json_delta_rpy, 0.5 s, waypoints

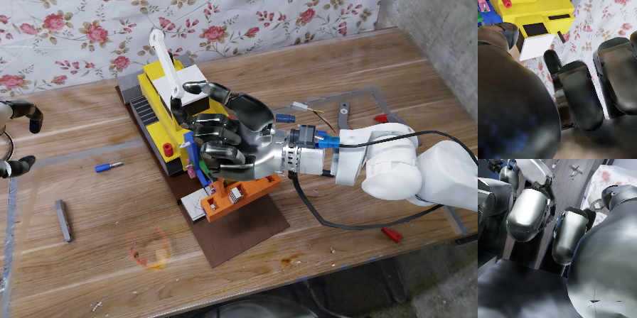R 447 54 496, 67 51 54, -5 -70 71, 14, tips 54 -142 239, 54 -167 239, 48 -134 149, 70 -130 139, 78 -143 115. L 480 279 423, 32 -28 -91, 88 -28 40, 32, tips -26 136 239, -27 177 240, -7 147 143, 14 148 139, 24 161 123. Camera 64 92 893, 54 -16 -83, -29 -96 0

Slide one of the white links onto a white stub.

{"right": {"position": {"x": -25.0, "y": -39.4, "z": -9.3}, "rotation": {"roll": 17.5, "pitch": 14.3, "yaw": -9.3}, "grip": 0.00, "thumb": {"thumb_x": 0.0, "thumb_y": 0.1, "thumb_z": 0.1}, "ring": {"ring_x": 0.0, "ring_y": 0.0, "ring_z": -0.1}}, "left": {"position": {"x": -9.2, "y": -108.9, "z": 28.2}, "rotation": {"roll": 12.3, "pitch": -10.2, "yaw": -20.3}, "grip": 0.33, "thumb": {"thumb_x": -0.4, "thumb_y": -0.7, "thumb_z": 0.3}, "index": {"index_x": 0.0, "index_y": -0.1, "index_z": 0.0}, "middle": {"middle_x": 0.0, "middle_y": 0.0, "middle_z": -0.1}}}
